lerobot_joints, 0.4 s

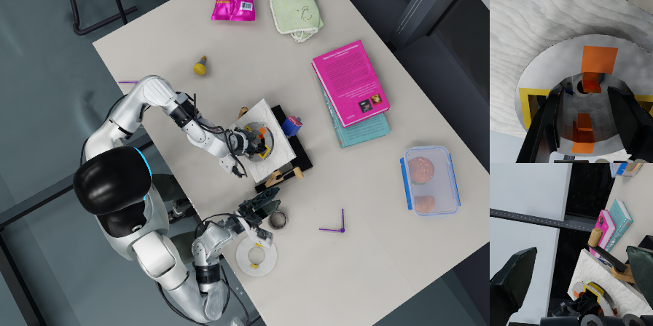R joints -13 -55 34 -53 98 -55 -36, 307 -165 216, 100 3 2, 2 -17 -99, 83. L joints -113 39 -99 -9 18 18 -60, 361 -5 140, 62 -9 -78, -17 95 -25, 40. Camera 157 -260 1229, 12 20 -97, 85 -53 0
{"right_j1.pos": -13.1, "right_j2.pos": -54.9, "right_j3.pos": 34.3, "right_j4.pos": -52.7, "right_j5.pos": 97.5, "right_j6.pos": -54.8, "right_j7.pos": -36.1, "right_grip.pos": 100, "left_j1.pos": -112.8, "left_j2.pos": 38.6, "left_j3.pos": -99.5, "left_j4.pos": -9.0, "left_j5.pos": 18.2, "left_j6.pos": 18.0, "left_j7.pos": -59.9, "left_grip.pos": 48}

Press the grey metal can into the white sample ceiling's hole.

{"right_j1.pos": -13.1, "right_j2.pos": -54.9, "right_j3.pos": 34.3, "right_j4.pos": -52.7, "right_j5.pos": 97.5, "right_j6.pos": -54.8, "right_j7.pos": -36.1, "right_grip.pos": 100, "left_j1.pos": -112.0, "left_j2.pos": 37.5, "left_j3.pos": -100.0, "left_j4.pos": -6.5, "left_j5.pos": 18.3, "left_j6.pos": 17.0, "left_j7.pos": -58.9, "left_grip.pos": 73}
